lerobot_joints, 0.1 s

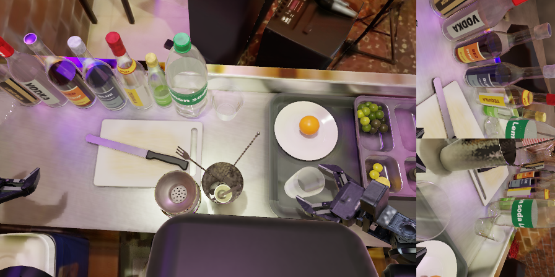R joints 48 -21 -16 -138 -4 18 53, 261 -193 118, 51 72 -47, 82 -57 0, 86. L joints 35 7 55 -143 -2 45 -72, 260 440 194, 78 -27 -57, -37 -93 -6, 107. Camera 139 32 810, 29 2 -96, 7 -100 0
{"right_j1.pos": 48.4, "right_j2.pos": -21.5, "right_j3.pos": -16.4, "right_j4.pos": -138.3, "right_j5.pos": -4.4, "right_j6.pos": 17.6, "right_j7.pos": 52.5, "right_grip.pos": 80, "left_j1.pos": 34.6, "left_j2.pos": 7.5, "left_j3.pos": 54.9, "left_j4.pos": -143.0, "left_j5.pos": -2.1, "left_j6.pos": 44.7, "left_j7.pos": -72.5, "left_grip.pos": 100}

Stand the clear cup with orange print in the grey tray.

{"right_j1.pos": 48.5, "right_j2.pos": -21.6, "right_j3.pos": -16.5, "right_j4.pos": -138.5, "right_j5.pos": -4.4, "right_j6.pos": 17.9, "right_j7.pos": 52.6, "right_grip.pos": 80, "left_j1.pos": 34.6, "left_j2.pos": 7.5, "left_j3.pos": 54.9, "left_j4.pos": -143.0, "left_j5.pos": -2.1, "left_j6.pos": 44.7, "left_j7.pos": -72.5, "left_grip.pos": 100}
